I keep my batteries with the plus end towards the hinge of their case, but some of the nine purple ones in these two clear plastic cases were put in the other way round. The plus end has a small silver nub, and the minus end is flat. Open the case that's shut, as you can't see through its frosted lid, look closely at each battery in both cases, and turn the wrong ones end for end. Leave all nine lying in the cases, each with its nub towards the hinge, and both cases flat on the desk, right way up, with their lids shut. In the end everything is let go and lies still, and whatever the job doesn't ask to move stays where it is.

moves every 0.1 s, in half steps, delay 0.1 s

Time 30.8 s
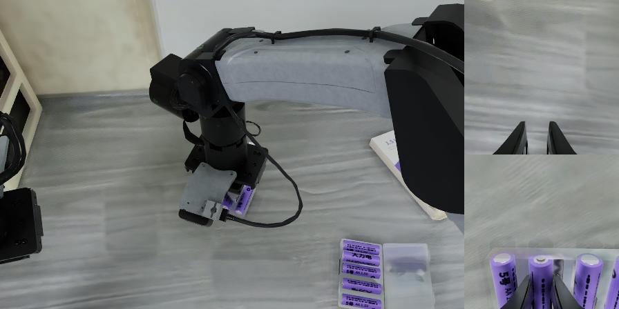C552 R495637337504600497407504536014 L434611308491591540597500523017

R500500500500500500495
R500500500500500500495
R496478504504500504506
R492456505507500511500
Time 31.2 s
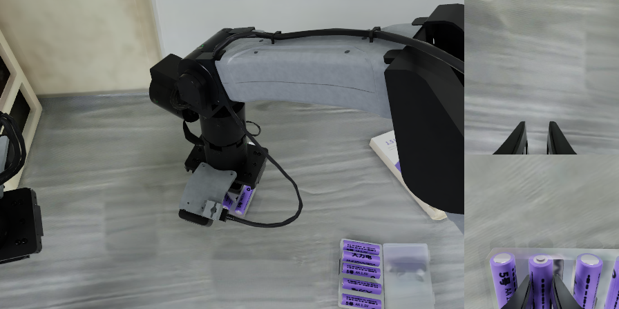C552 R495637337504600497407504536014 L434611308491591540597500523017

R489434507511500515500
R487414509513500519500
R485406511515500521500
R485408511515500519500
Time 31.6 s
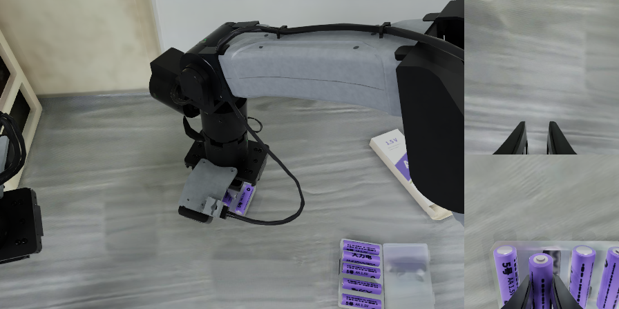C552 R494632338500600500407500536014 L434611308491591540597500523017

R489426509513500517500
R491438507511500513500
R494448506505546512500
R494454506501590514500
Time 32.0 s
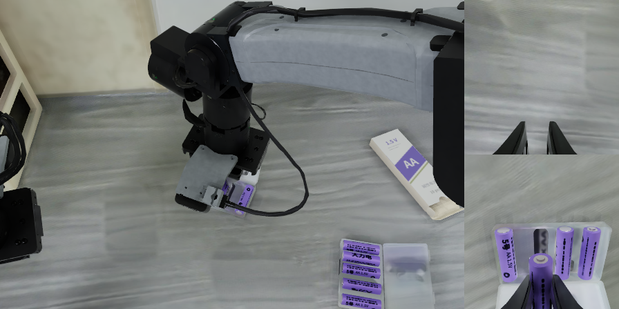C552 R494628338496600502408496539014 L434611308491591540597500523017

R494456506497628516500
R494456506495648516500
R494456506495658516500
R494456506495662516500
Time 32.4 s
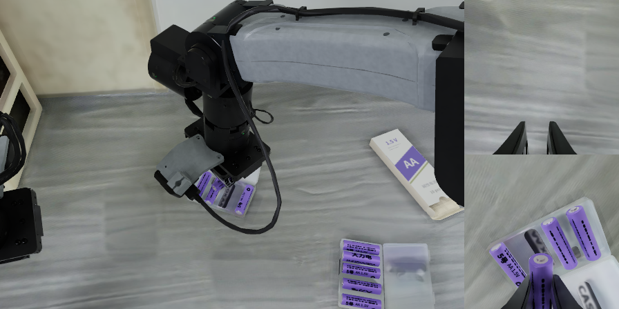C552 R494628338496600502448496585014 L434611308491591540597500523017

R494456506495664516500
R494456506495666518500
R491456507495668518500
R491456507495668518500
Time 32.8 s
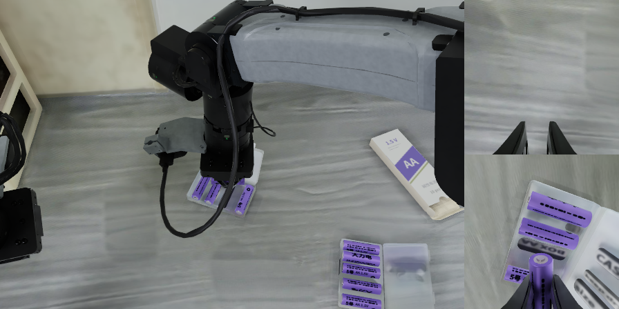C552 R494628338496600502522499598014 L434611308491591540597500523017

R491456507495668518500
R491456507495668518500
R493456508495668516500
R493456510497668516500
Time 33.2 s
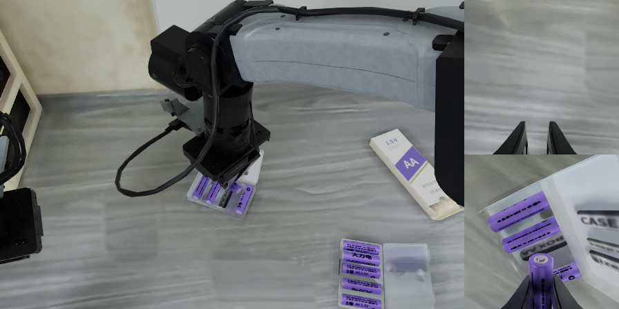C552 R494628338496600501584503554014 L434611308491591540597500523017

R493456510497668516500
R493456512497668516500
R493466512499624512500
R493472512503578508500
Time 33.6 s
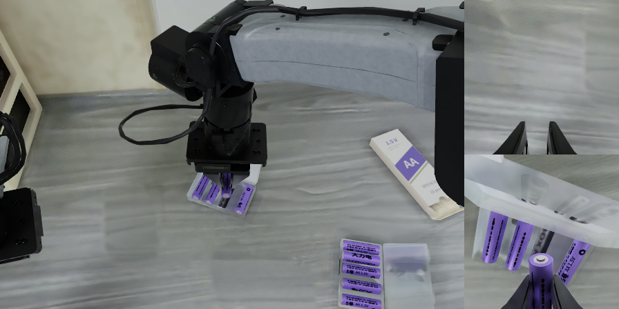C552 R494628337495600500598505482014 L434611308491591540597500523017

R495478512506542506500
R495482512506524504500
R495488510506514502500
R497494510504510502500
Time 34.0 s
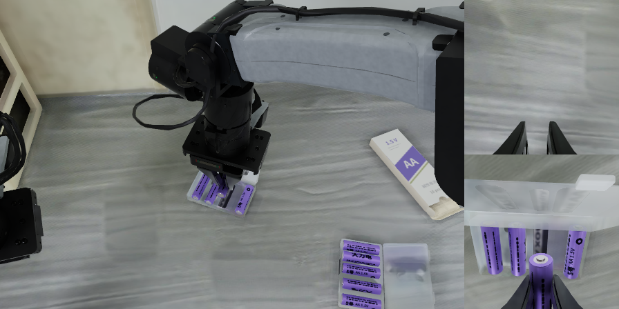C552 R494628337495600500594505467014 L434611308491591540597500523017

R497498510504506500500
R497498510504506500500
R497498510504506500500
R497496510504504500500
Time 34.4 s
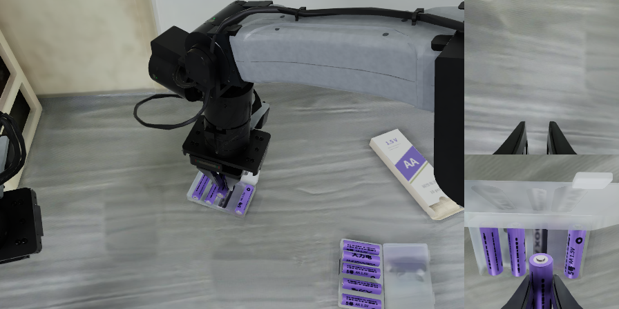C552 R494628337495600500594504466014 L434611308491591540597500523017

R497496510506504500500
R497494510506504500500
R497494512506504500500
R497494512506504500500
R497494512506504500500
R497494512506504500500
R497494512506504500500
R497494510506504500500
R497494510
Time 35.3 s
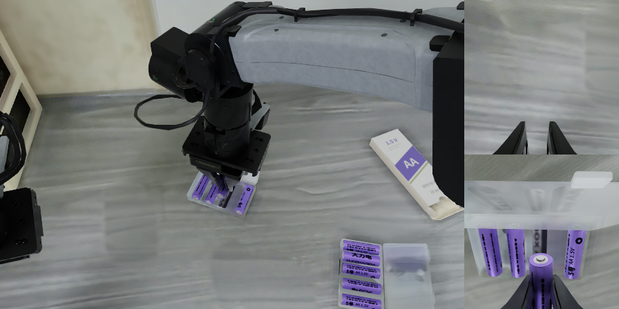C552 R494628337495600500594504465014 L434611308491591540597500523017

R497494510
R495494510
R495494508
R495494508
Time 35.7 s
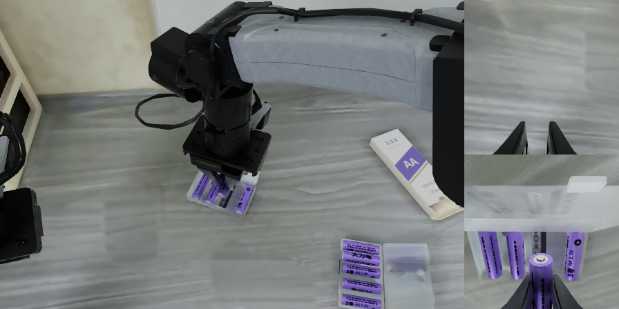C552 R494628337496600501593504464014 L434611308491591540597500523017

R496496506
R496496506
R493498512506500502500
R493502518508500501500
R495506518508500501500
R495510514504500498500
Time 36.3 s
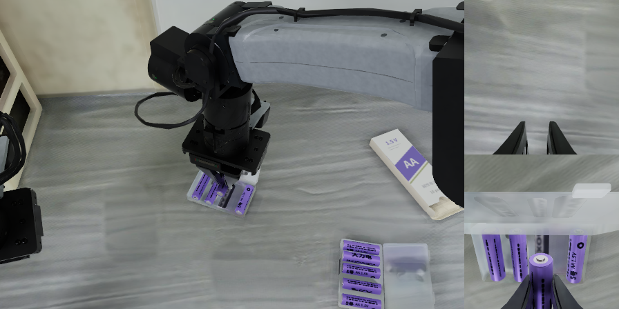C552 R494629338496600503593505464014 L434611308491591540597500523017

R497512510
R500514506500500498500
R500512504
R502514504500500496500
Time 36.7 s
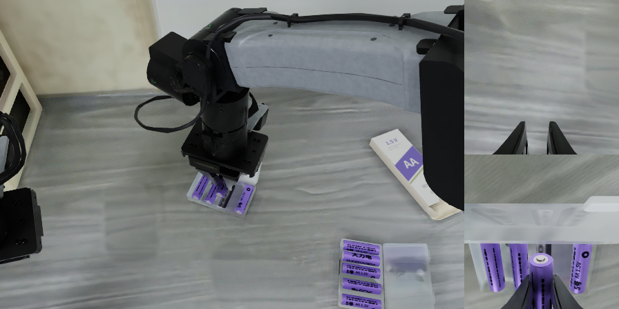C552 R494631339497600502593504464014 L434611308491591540597500523017

R502520502
R504524502498500494500
R504526500498500494500
R506526500496500494500
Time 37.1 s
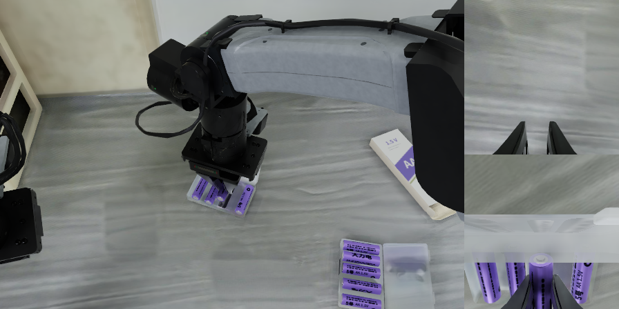C552 R494634339499600501593501464014 L434611308491591540597500523017

R504522500
R504516500498500496500
R502510502
R502506502
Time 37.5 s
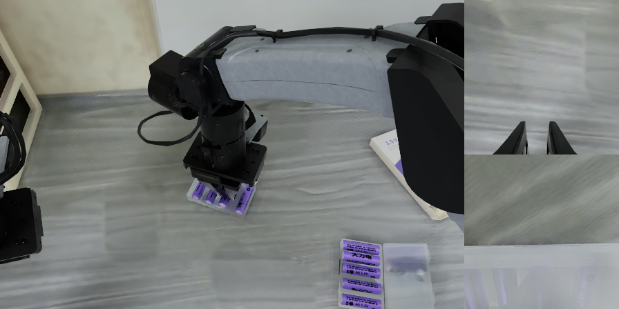C552 R495637338502600499593498464014 L434611308491591540597500523017

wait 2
R503502508504500496500
R507502516508500495500
R507502514508500495500
R505502512506500496500
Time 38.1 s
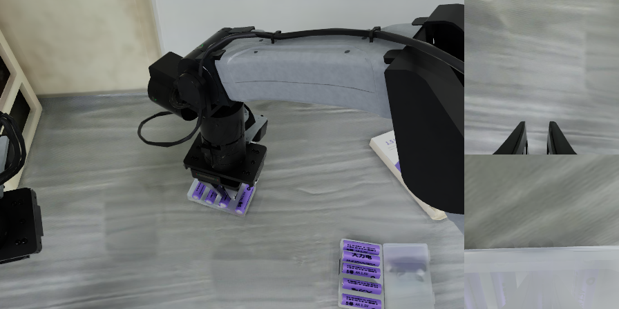C552 R495637339503600501593498464014 L434611308491591540597500523017

R503502510504500498514
R503502508
R501500508
R502502506504500498493
